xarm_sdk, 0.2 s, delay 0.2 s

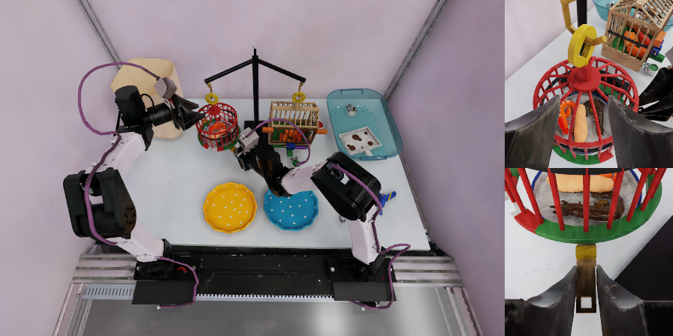R 391 91 102, 72 67 -18, 68 -73 0, 17. L 436 206 277, 52 -85 -8, -86 -52 -1, 45. Camera -123 9 849, 51 3 -86, 1 -100 -3
right.set_servo_cartesian([391.1, 90.9, 101.7, 179.4, -79.6, 43.6])
right.set_gripper_position(166)
left.set_servo_cartesian([436.3, 205.6, 276.5, -174.5, -85.5, -64.3])
left.set_gripper_position(449)

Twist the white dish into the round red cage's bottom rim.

right.set_servo_cartesian([389.1, 90.1, 99.2, 178.7, -78.9, 44.6])
right.set_gripper_position(0)
left.set_servo_cartesian([443.2, 192.4, 273.7, -174.4, -85.5, -64.2])
left.set_gripper_position(458)
